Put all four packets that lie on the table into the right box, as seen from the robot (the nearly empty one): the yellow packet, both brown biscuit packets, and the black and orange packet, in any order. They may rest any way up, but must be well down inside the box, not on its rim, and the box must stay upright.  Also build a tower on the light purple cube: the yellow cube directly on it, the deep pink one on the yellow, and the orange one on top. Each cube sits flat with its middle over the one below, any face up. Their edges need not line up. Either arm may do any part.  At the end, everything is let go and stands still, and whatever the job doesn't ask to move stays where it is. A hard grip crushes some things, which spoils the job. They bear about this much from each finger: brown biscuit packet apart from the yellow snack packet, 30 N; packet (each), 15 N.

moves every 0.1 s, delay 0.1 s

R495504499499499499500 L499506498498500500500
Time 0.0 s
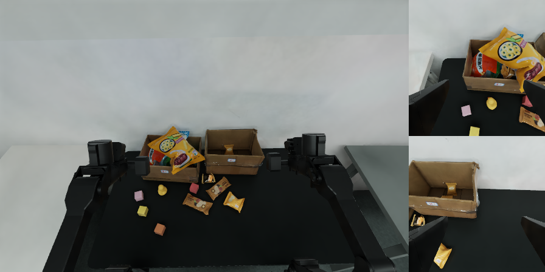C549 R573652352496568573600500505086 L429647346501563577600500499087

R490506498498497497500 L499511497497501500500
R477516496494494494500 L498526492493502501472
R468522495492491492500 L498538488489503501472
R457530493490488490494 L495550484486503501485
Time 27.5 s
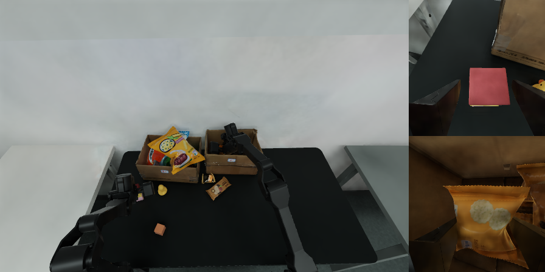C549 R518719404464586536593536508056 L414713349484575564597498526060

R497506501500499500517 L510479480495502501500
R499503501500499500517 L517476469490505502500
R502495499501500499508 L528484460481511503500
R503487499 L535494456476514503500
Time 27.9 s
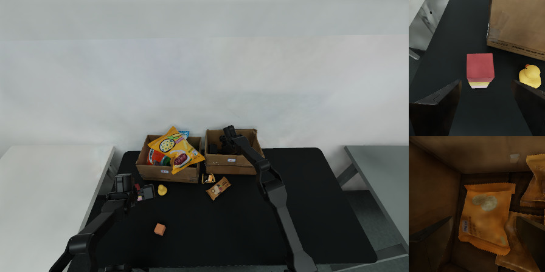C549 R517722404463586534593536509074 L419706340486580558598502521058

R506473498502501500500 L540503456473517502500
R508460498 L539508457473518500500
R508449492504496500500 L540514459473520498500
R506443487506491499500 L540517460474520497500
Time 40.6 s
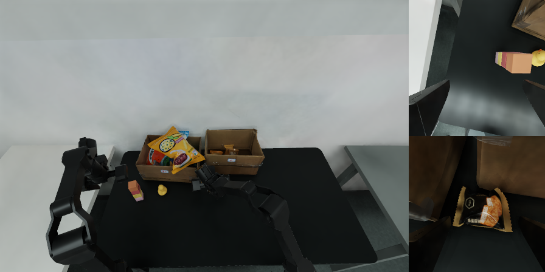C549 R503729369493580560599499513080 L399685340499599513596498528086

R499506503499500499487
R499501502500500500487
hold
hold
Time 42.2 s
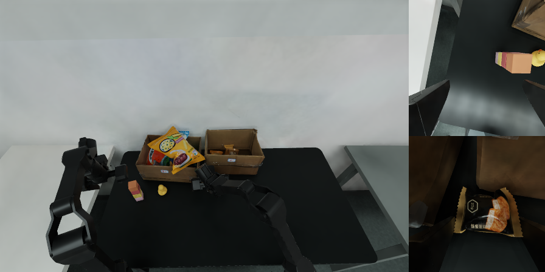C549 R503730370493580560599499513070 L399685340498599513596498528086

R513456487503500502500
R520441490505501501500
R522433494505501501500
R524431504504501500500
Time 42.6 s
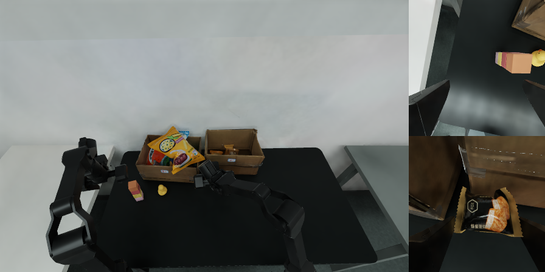C549 R508711366492577563599500513070 L399685340498599513596498528086

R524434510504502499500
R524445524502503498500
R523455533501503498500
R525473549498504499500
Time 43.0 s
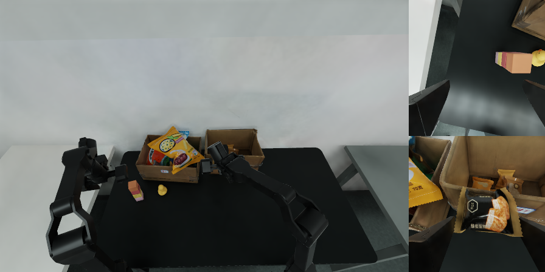C549 R517686373495574567600498510070 L399685340499599513596498528086

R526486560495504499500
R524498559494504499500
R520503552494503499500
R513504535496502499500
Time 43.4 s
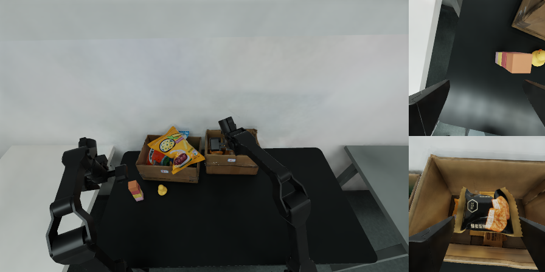C549 R528682395500579562600497504070 L399685340499599513596498528086

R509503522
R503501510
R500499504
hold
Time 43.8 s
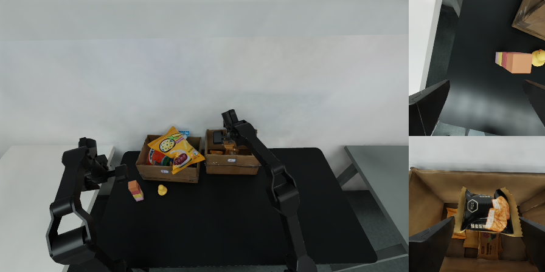C549 R531684403501580559600497503070 L399685340499599513596498528086

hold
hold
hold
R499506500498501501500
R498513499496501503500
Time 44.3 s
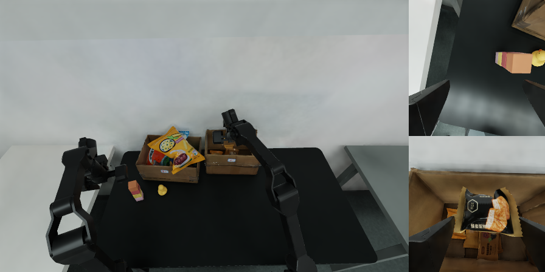C549 R531684403501581559600497503070 L399685340499599513596498528086

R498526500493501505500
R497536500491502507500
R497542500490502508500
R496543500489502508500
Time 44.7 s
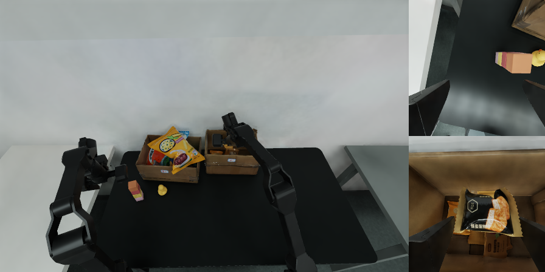C549 R530695402496586551600504500070 L399685340499599513596498528086

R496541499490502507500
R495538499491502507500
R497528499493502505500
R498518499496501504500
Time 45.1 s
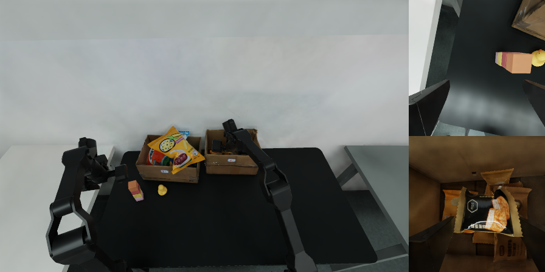C549 R528711401489591540599514496070 L399685340498599513596498528086

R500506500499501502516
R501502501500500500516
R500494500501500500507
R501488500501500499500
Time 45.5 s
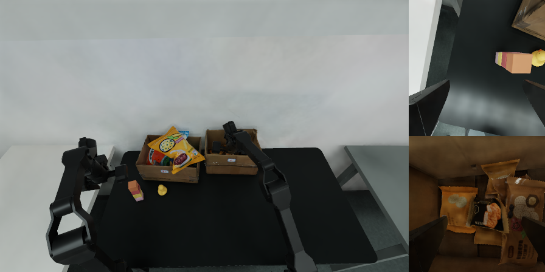C549 R527713401486592538598517495087 L399685340498599513596498528086

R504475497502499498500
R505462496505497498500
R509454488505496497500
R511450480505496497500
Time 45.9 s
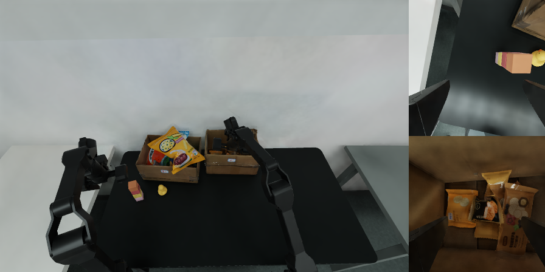C549 R529702400487590541599515498086 L399685340498599513596498528086

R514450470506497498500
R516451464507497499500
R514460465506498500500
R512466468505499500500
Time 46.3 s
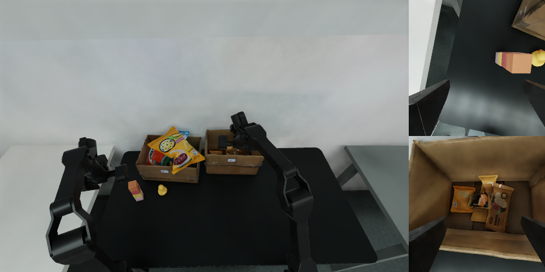C549 R534682388487587548599512504086 L399685340498599513596498528086

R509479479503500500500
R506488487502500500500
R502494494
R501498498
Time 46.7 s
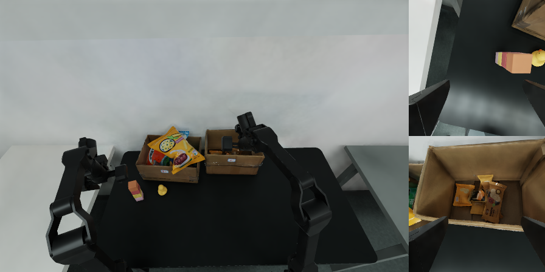C549 R536673381487585552599512505086 L399685340498599513596498528086

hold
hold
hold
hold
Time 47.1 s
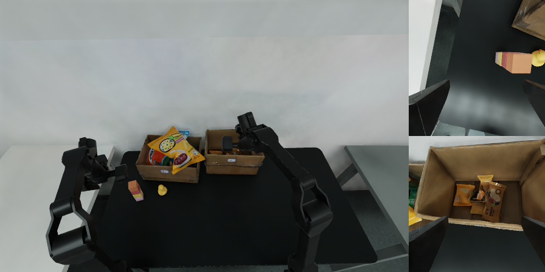C549 R536673381487584552599512505086 L399685340498599513596498528086

hold
hold
hold
hold
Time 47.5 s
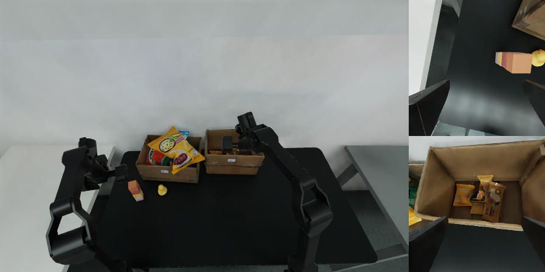C549 R536673381487584552599512505086 L399685340498599513596498528086

hold
hold
hold
hold
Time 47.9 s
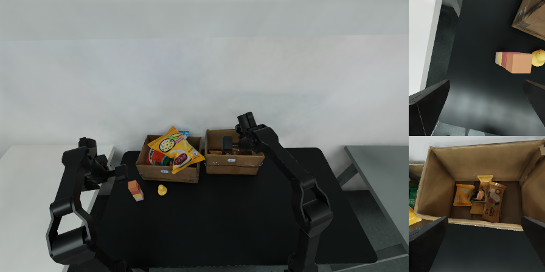C549 R536673381487584552599512505086 L399685340498599513596498528086

done
